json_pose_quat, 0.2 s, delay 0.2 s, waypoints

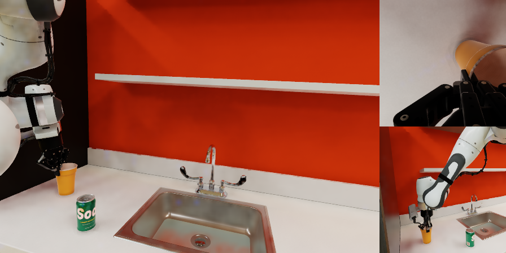R 517 355 106, 16 -1 -99, 99 1 16, 5. Camera -91 -347 437, 95 26 -15, 27 -96 5
{"arm": {"position": [0.517, 0.355, 0.106], "rotation": [0.062, 0.703, 0.706, 0.055], "gripper": 0.005}}

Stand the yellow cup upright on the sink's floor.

{"arm": {"position": [0.517, 0.355, 0.121], "rotation": [0.057, 0.703, 0.707, 0.058], "gripper": 0.000}}
